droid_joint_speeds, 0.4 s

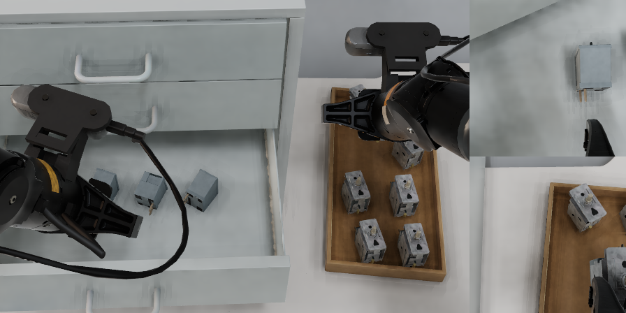R joints 14 129 -92 -28 24 38, 545 -188 111, 59 -1 -80, -1 -100 0, 25. L joints -31 105 -64 6 26 -8, 392 134 162, 47 -17 -87, -36 -93 -1, 32. Camera -1 -3 765, 60 -1 -80, -1 -100 1

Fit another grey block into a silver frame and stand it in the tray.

[0.00, 0.00, -0.01, 0.00, 0.00, 0.00, 1.00, 0.00, 0.01, -0.01, 0.00, 0.00, 0.00, 0.67]
